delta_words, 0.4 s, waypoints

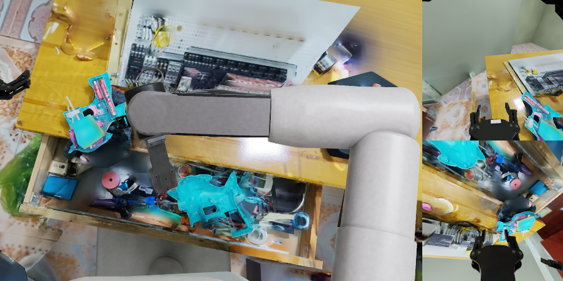R -67 763 229, -17 95 27, -94 -8 -32, 52. L -326 726 306, 21 57 79, 96 1 -27, 70. Camera 966, 12 97 23, 99 -12 0

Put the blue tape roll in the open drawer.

R right 154 down 12 away 15 tipnear 2 cw 18 tipright 3 open 1
